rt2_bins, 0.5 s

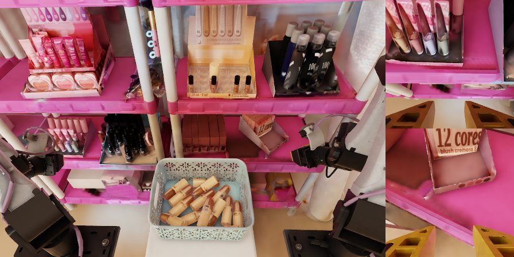R 348 -336 100, 68 35 -64, 45 -90 -1, 33. L 304 504 105, 76 0 -65, 0 -100 0, 26. Camera -168 -4 740, 70 4 -71, 3 -100 -3

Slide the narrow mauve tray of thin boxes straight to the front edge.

0 132 126 121 132 123 133 162 128 128 128 128 128 128 186
